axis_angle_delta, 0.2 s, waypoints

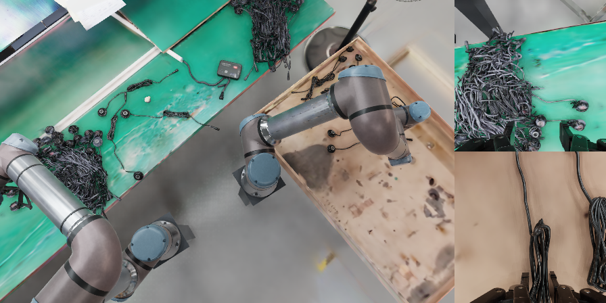R -117 -842 51, 0 0 -100, 94 -35 0, 26. L 408 519 396, -1 0 -100, 0 100 0, 56. Camera -97 -16 1508, 19 -12 -97, -53 -85 0

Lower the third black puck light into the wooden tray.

right position: -0.1 0.0 0.3; rotation: 0.04 0.07 -1.00 0.1; gripper: 4.8
left position: 0.0 0.0 0.0; rotation: -0.12 -0.58 -0.81 0.6; gripper: 5.6
